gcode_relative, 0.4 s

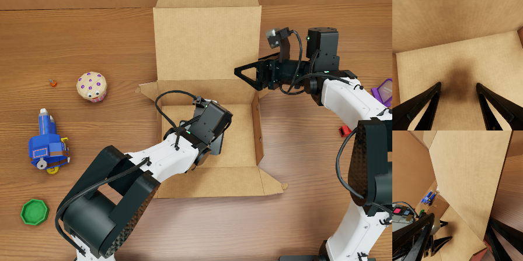R 464 -96 142, 36 84 -40, 57 -54 -62, 80. L 346 13 17, 48 -10 -87, -21 -98 0, 59. Camera 23 42 902, 35 -1 -94, -3 -100 0

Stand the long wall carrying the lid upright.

T1 G91 G1 X-12.2 Y-0.2 Z1.2 A0.0 B-1.8 C0.1 S80.1
T2 G91 G1 X-0.5 Y-0.4 Z0.0 A0.0 B0.0 C0.0 S60.2
